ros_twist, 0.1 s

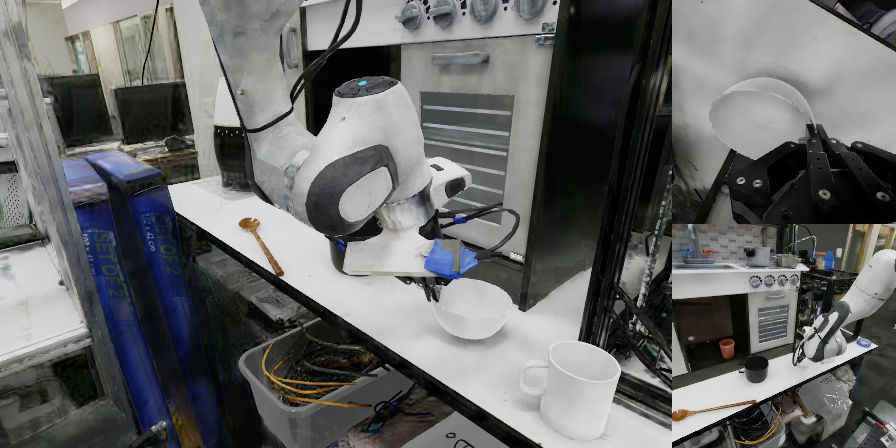R 574 -36 59, 43 -3 -90, -29 94 -17, 5. Camera 64 -333 395, 67 65 -36, 69 -72 -3

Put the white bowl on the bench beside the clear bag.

twist: {linear: {x: 0.003, y: 0.002, z: -0.025}, angular: {x: 0.00, y: 0.00, z: 0.00}}
gripper: {position: 0.000}
